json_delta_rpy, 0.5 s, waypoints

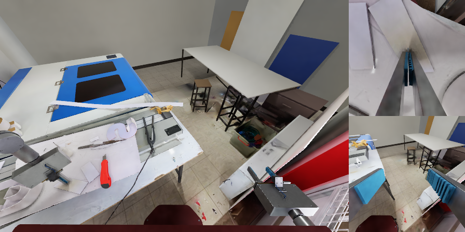R 266 -384 105, 93 1 -38, 0 -100 -1, 74. L 246 521 22, -14 -16 -98, -76 65 0, 2. Base. Camera 59 0 648, 71 0 -70, 0 -100 1

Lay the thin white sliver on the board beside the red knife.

{"right": {"position": {"x": 0.1, "y": 0.2, "z": -0.1}}, "left": {"position": {"x": 0.5, "y": -1.4, "z": 24.4}, "rotation": {"roll": -0.1, "pitch": -0.1, "yaw": 0.5}, "grip": 0.00}}
